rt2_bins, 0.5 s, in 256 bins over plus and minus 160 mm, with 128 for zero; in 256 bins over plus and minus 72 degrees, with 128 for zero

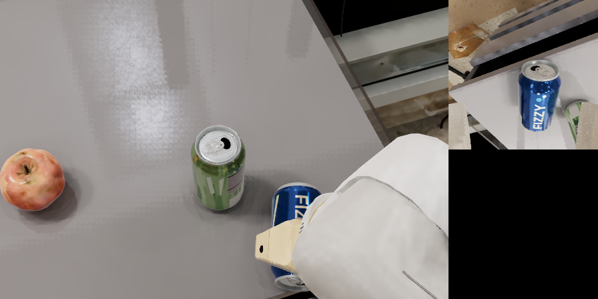R 365 -168 93, 28 -12 -95, 39 92 0, 124. Camera 192 10 675, 49 -17 -85, -32 -95 0

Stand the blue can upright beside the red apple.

0 143 133 110 131 136 129 57
